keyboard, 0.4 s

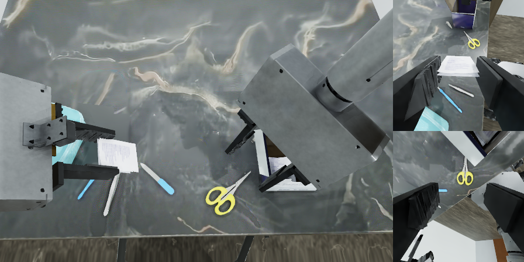R 81 416 146, -34 93 -11, 65 15 -74, 60. L -128 390 150, 66 73 15, 20 2 -98, 45. Camera 554, 0 90 43, 100 0 0

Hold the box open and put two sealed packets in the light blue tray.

R> d49 w17 i19 q16 l12 x5 L> a87 f23 w46 k1 e9 j8 x7
